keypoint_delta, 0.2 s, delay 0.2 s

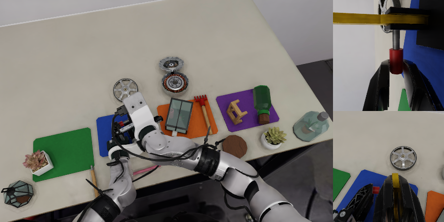R -99 584 324, -49 34 80, 85 0 53, 8. L -152 669 314, -22 27 94, 13 96 -25, 16. Camera 712, 0 88 48, 100 0 0

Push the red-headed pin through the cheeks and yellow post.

R502499502505500503491500495 L509501505499484505503514497
